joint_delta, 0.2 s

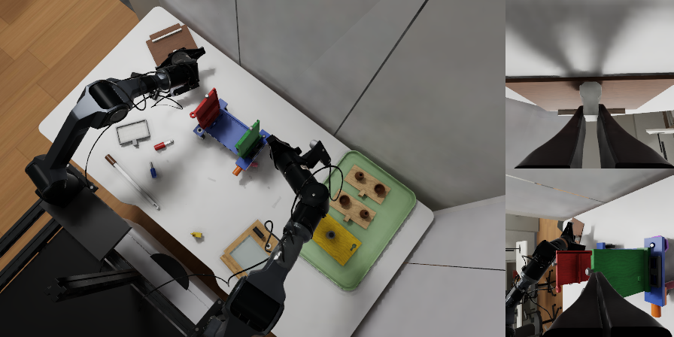R joints 5 109 -84 64 54 -20, 451 -100 251, 34 78 -53, 3 -57 -82, 0. L joints -11 146 -107 54 58 73, 531 360 37, 29 64 -71, -91 41 0, 12. Camera 204 -239 1191, 16 14 -98, 64 -77 0

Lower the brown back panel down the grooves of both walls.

L495413554481522526488
